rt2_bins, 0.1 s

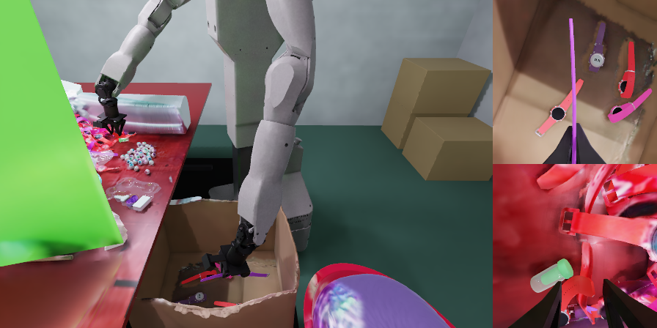R 594 -130 46, 9 -6 -99, 86 -50 11, 35. L 267 601 -155, 39 -11 -92, 8 -99 15, 3. Base. Camera 359 1115 633, -25 -79 -56, -95 31 0

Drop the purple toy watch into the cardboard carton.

0 129 130 127 128 128 128 156 128 128 128 128 128 128 255 128 128 128
